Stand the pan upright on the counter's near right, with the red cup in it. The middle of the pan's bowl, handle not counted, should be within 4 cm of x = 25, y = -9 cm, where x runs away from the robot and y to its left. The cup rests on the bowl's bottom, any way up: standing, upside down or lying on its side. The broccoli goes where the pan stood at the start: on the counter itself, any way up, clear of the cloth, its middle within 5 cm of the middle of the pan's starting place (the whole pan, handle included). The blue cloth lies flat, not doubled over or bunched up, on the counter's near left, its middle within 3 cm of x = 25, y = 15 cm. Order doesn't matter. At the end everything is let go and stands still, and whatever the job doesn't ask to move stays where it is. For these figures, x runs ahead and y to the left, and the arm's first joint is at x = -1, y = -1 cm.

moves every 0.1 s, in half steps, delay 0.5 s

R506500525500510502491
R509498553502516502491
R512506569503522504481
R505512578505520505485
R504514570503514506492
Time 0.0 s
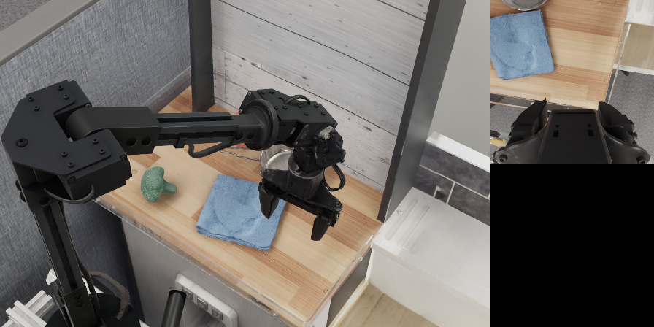C549 R513665370494600503413494549056

R503522566503516504500
R504530570505520503500
R500530563505516503500
R502536559505516503500
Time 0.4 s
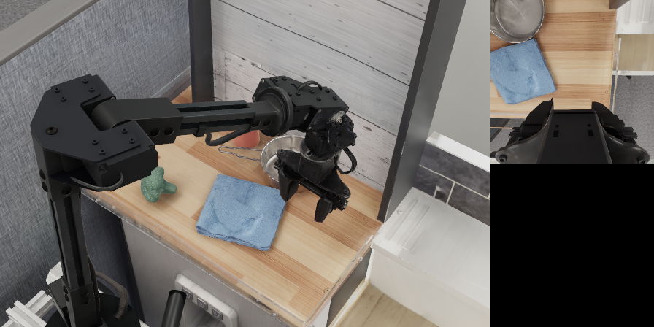C549 R518666379495600505423493564038

R502544560505520503500
R501542555505516503500
R494542539
R494538525
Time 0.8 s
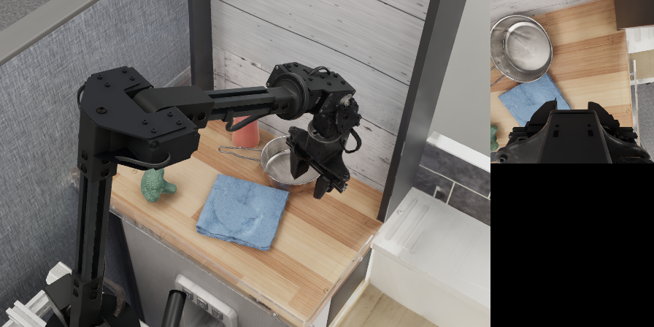C549 R520670389493600507435491575034

R491532520
R491526520
R491520518
R491512516
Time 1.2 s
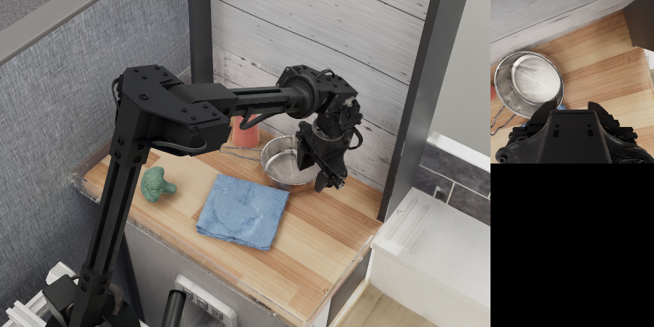C549 R523679400493599510449488585034

R490510514
R492510512
R491512510
R490512512
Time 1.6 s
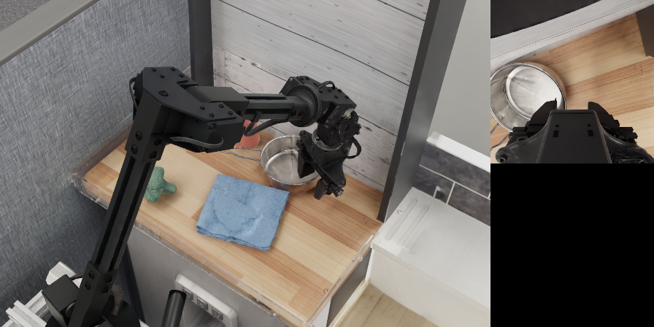C549 R523686402493599510450488585034

R490510512
R489506508
R490500510
R488500510
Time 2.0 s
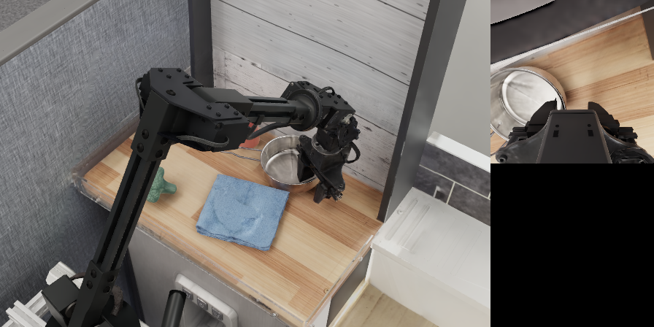C549 R524689402493599510450488586034

R490498510
R490498510
R490498510
R491498508
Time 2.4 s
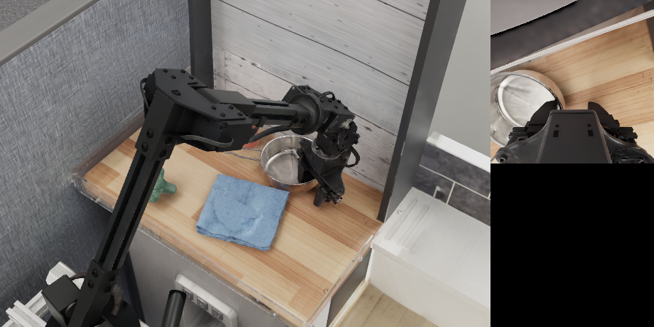C549 R524690402493599510450487586034

R496498503
hold
hold
hold
R500500500500500500466
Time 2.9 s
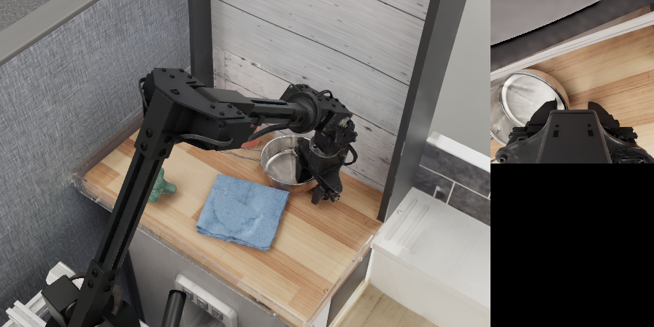C549 R523690404493599511450487585034

R500500500500500500466
R500500500500500500480
hold
hold
hold
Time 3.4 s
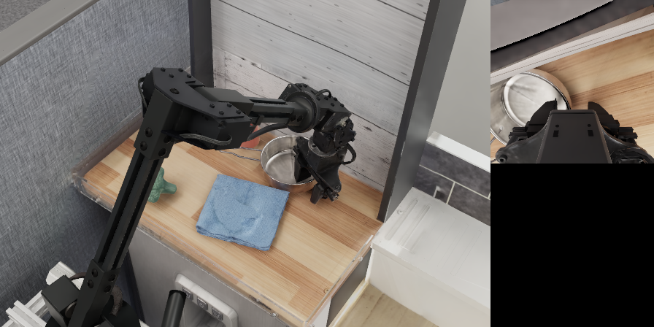C549 R523690404493599511449487585027

R500480500
R498462500
R500438500
R502416500
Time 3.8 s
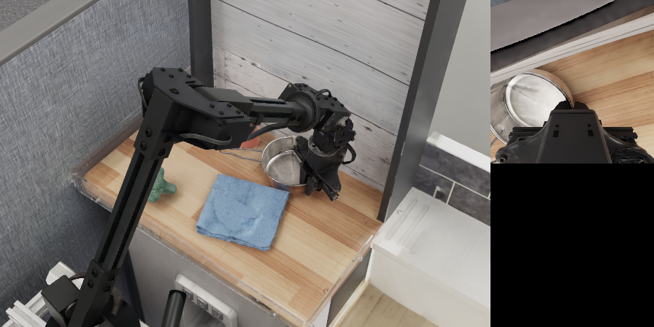C549 R523690404493599511449487585005

R505418503
R504432501
R504462499
R504484497
R502494498
R501496496
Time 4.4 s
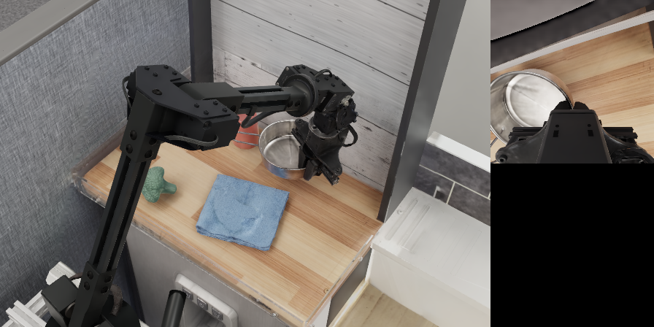C549 R522680404491599512448485584005

R501496496
R501496496
R502496498
hold
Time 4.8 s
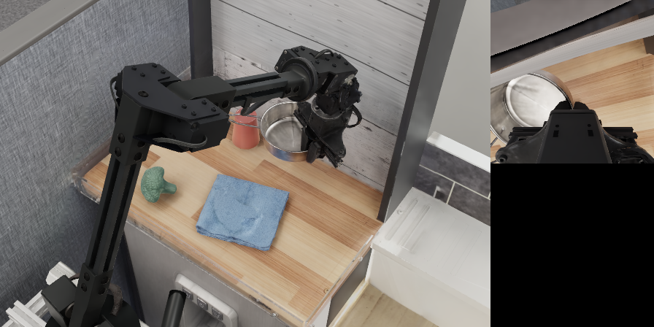C549 R522674405492599513448485584005

hold
hold
hold
R497488482
R494478466
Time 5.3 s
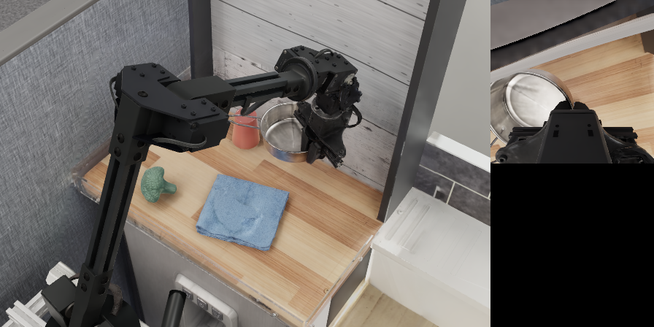C549 R522673404492599512448486584005

R496482450500512498496
R494498440500524500495
R498504438500534500495
R502502441500540500495
R499502443502540500496
R499506445502540498495
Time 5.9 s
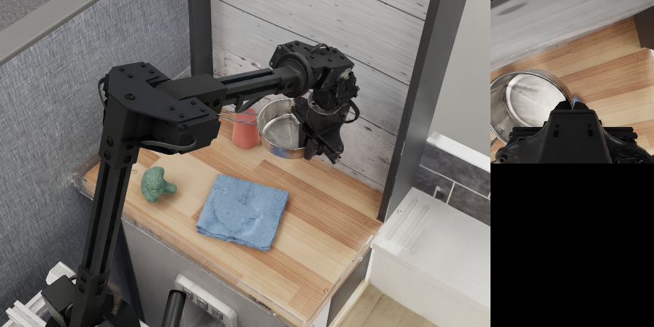C549 R520670402492599512448486584005

R499506445500540498495
R499504445500540498495
R501506443502540500495
R501508443502540500495
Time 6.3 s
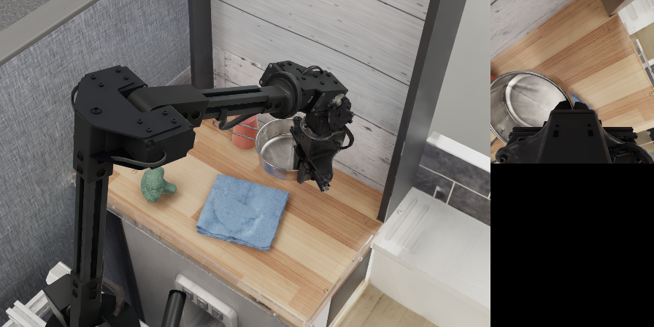C549 R518670391494599512468486594005

R499514445500540500495
R497516448500538498495
R497532444500524498495
R497544444500508498495
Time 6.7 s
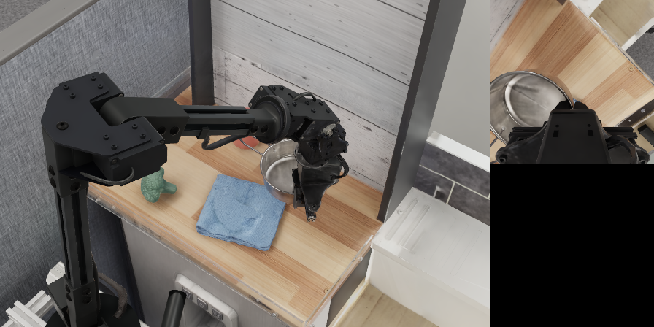C549 R517671381498599513494487599005

R496542454
R498542474
R500544486
R497542492
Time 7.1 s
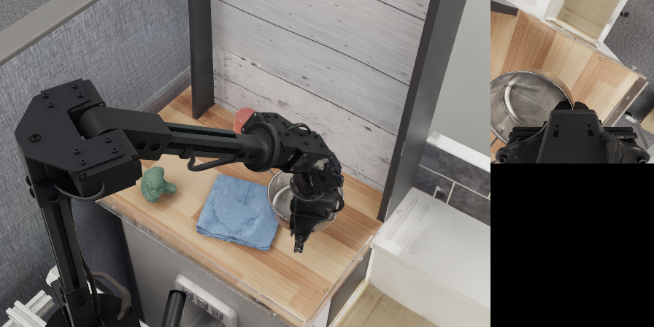C549 R516673372502599513519487597005

R497536492
R499530492
R499522492
R497520494
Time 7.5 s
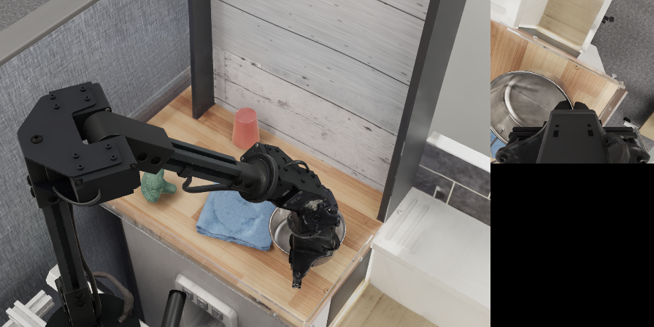C549 R516680365505599512521487597005

R497520496
R499522496
R499522496
R497518494
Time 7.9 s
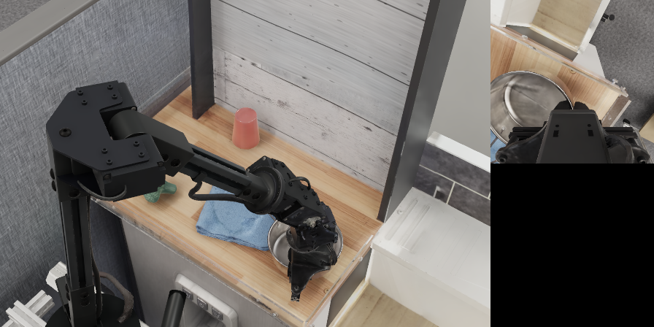C549 R516686364504599512520487597005

R497512494503504504514
R499508496502504502514
R499508494500504502511
R499506494
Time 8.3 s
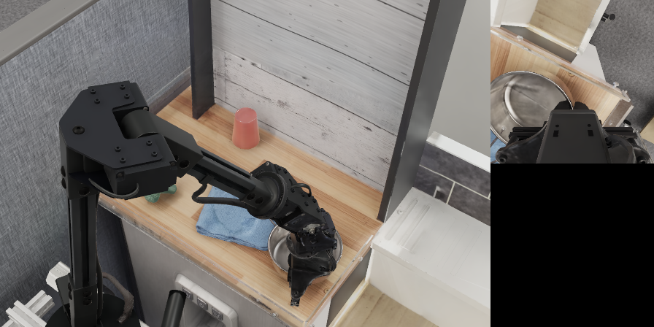C549 R516688364504599512521487597005

R499506494
R499504496
hold
hold
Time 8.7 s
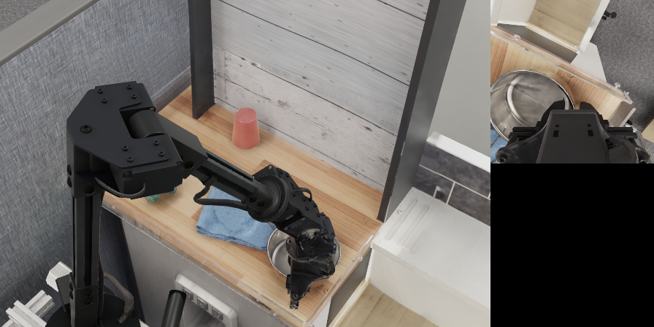C549 R516689364504599513521486597017

hold
hold
hold
R500476498
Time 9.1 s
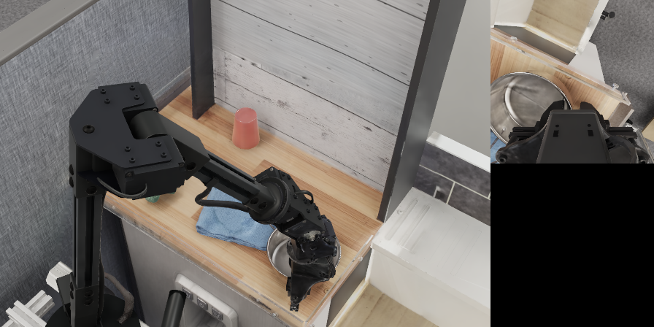C549 R516690364503599513522487597018

R499454494
R495422505
R494402515
R494418539498486490507
R491442556496474487507
R483462570494464487512
R482472572493460485509
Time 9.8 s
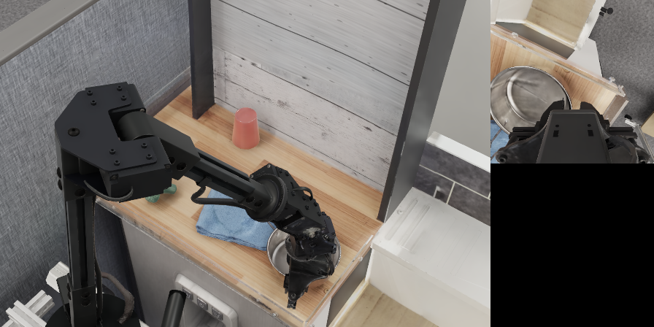C549 R514686363501599513523487596018

R480478572495460485513
R479482570495460485509
R480484572495460485513
R480486572497462484509
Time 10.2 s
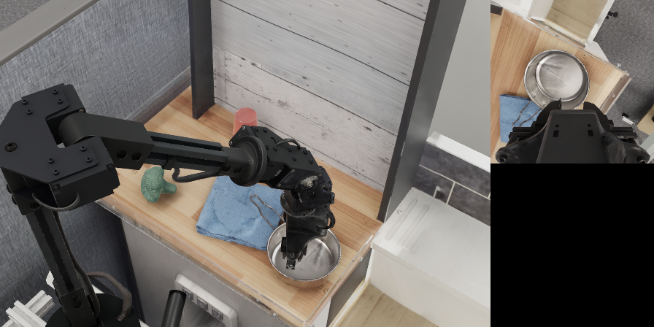C549 R514672369504599512515487598026

R480490572498462486511
R480490574500462486507
R482492576499460484500
R480494574499462484500
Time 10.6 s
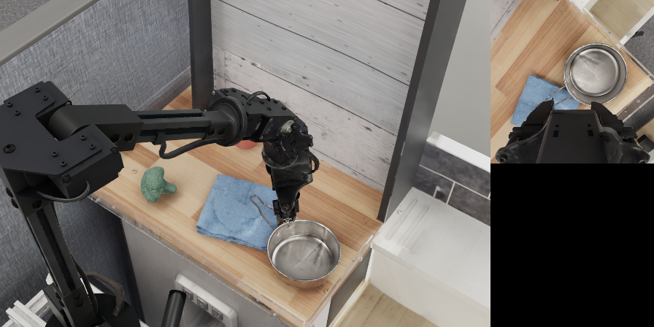C549 R511668382512599511489490599042

R478498575501462484500
R478498575503460483500
R478498575504460485500
R480500572504462485500
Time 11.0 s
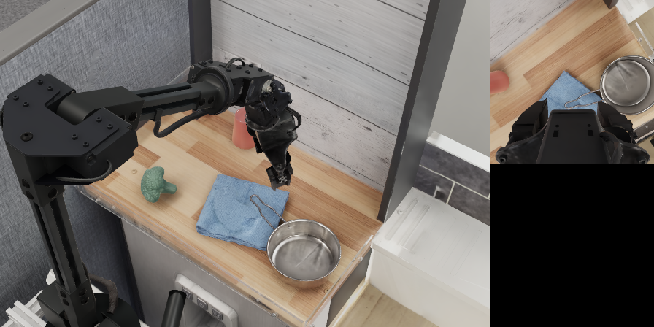C549 R508666395517598514466493594055

R478506575506462485500
R478512573506462487500
R477528567502474489500
R477540559501488496500
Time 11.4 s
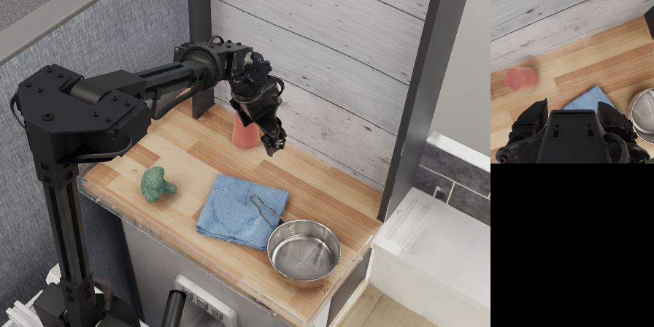C549 R505666409523595520444496583055

R479540546499492496500
R487538529
R491534516
R491532510
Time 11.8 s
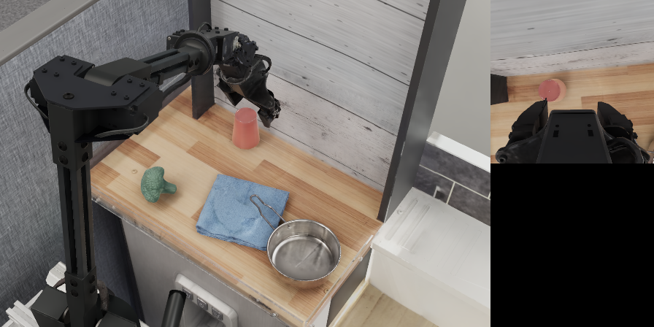C549 R503668423525592530426498567055

R493526509
R493520507
R491516506
R491512506
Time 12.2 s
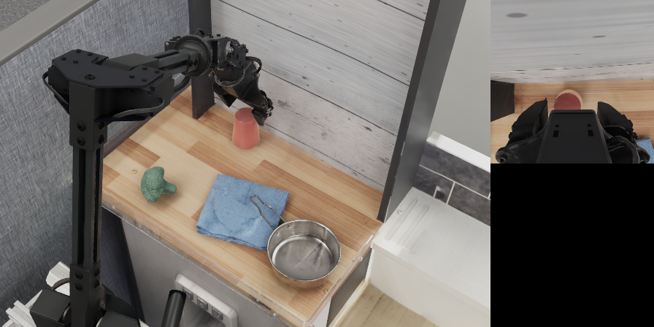C549 R501676430525592531423500564055

R491512506
R493514505
R490516504
R490512504
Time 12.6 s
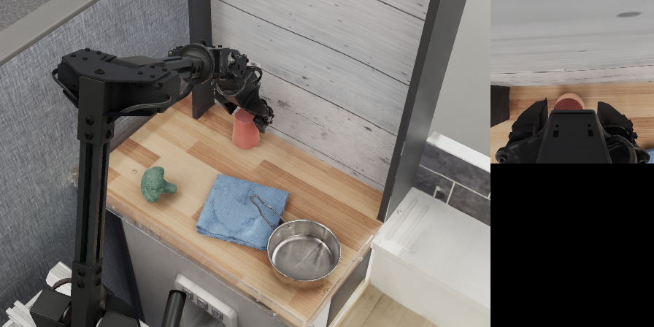C549 R501681431526591532423499564055

R490506504
R490502504
R490498504
R490500504
